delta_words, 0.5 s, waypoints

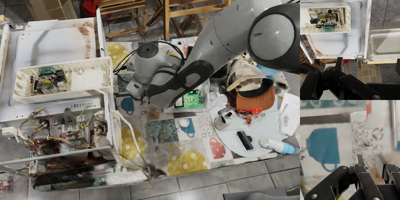R 13 862 428, 0 100 -3, 100 0 9, 28. L -416 322 251, -3 87 49, -100 2 -9, 89. Camera 904, 4 89 45, 100 -4 0

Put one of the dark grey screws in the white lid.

R left 3 down 16 away 14 tipaway 1 cw 34 L open 1
